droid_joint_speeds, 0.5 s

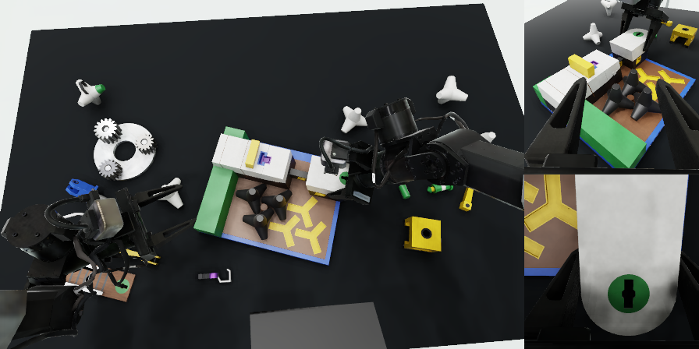R joints 24 105 -89 28 12 -50, 408 -118 62, 16 47 -87, 95 -31 0, 64. L joints -5 90 -26 -76 -63 16, 346 162 178, 37 -92 -10, -93 -37 -3, 53. Camera 230 41 677, 30 -2 -95, -7 -100 0

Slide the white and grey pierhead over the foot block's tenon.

[0.03, 0.03, -0.06, 0.02, -0.02, 0.02, 0.76, 0.00, 0.00, 0.00, 0.00, 0.00, 0.00, 0.43]
